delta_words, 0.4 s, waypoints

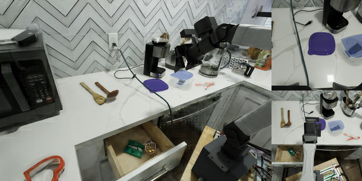R 243 251 609, -34 67 66, 89 0 46, 73. Camera 474, 3 53 85, 100 -5 0

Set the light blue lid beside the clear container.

R right 5 up 15 away 30 tipnear 1 cw 7 tipleft 2 close 7
